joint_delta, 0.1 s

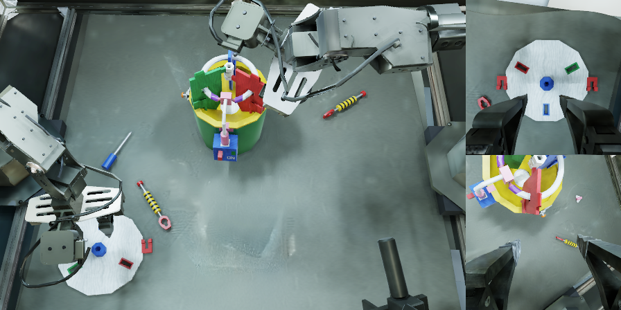R joints 7 3 -5 -26 85 31, 43 -62 265, 41 16 -90, 86 -41 31, 63. L joints -30 -13 52 -17 42 64, -161 262 66, -25 -5 -97, -13 99 -2, 44. Camera -374 3 836, 44 2 -90, 3 -100 -1

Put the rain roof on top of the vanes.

R500500500500500500501 L493526505483484512501
